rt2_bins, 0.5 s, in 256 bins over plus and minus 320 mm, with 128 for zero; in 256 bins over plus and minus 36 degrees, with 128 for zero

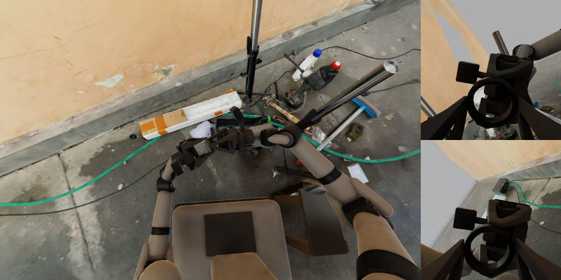R 405 60 405, -15 99 2, 59 11 -80, 50. L 398 76 397, 25 -85 46, -79 -45 -42, 50. Camera 256 98 946, 28 -6 -96, -6 -100 4

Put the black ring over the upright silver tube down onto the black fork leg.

0 128 128 128 127 128 130 228 128 128 128 127 126 128 51
